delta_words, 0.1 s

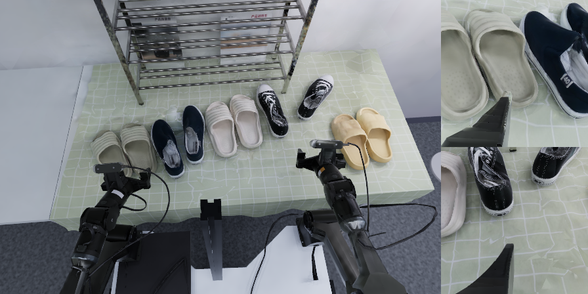R 308 759 385, 6 61 79, 100 -4 -5, 87. L -276 758 318, 9 59 80, 99 -17 1, 87. Camera 907, 0 88 47, 100 0 0

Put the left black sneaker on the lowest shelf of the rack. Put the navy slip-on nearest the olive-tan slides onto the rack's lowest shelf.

R right 6 up 9 away 37 tipnear 4 cw 6 tipleft 3 close 1 L right 19 down 1 away 9 tipnear 8 ccw 1 tipright 1 close 1
